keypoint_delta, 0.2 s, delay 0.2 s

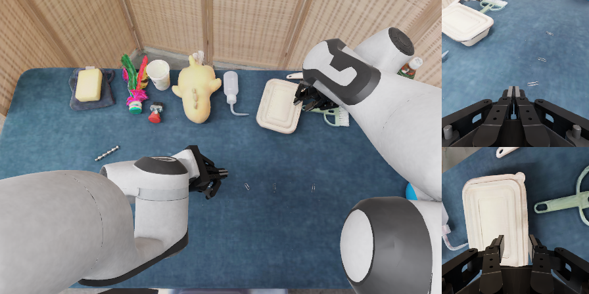R 259 739 423, -30 95 12, 89 32 -32, 33. L 8 740 203, 69 68 25, 35 0 -94, 2. Camera 833, 1 93 36, 100 -1 0

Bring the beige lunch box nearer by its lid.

R503509513488495494497501496 L504507501499499504502499496
